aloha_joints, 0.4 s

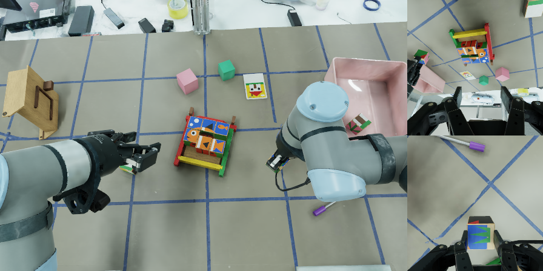R joints 93 -93 126 -125 -90 -220, 402 -211 122, 1 0 -100, -69 73 0, 45. L joints -91 -63 -136 -37 66 198, 394 125 293, 50 -42 -76, 49 86 -15, 65. Camera 177 -20 801, 41 3 -91, -2 -100 -4
[-1.587, -1.102, -2.367, -0.645, 1.151, 3.461, 0.74, 1.632, -1.615, 2.206, -2.190, -1.567, -3.838, 0.51]

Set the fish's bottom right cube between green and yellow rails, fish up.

[-1.587, -1.102, -2.367, -0.645, 1.151, 3.461, 0.74, 1.981, -1.355, 1.922, -2.162, -1.576, -3.991, 0.06]
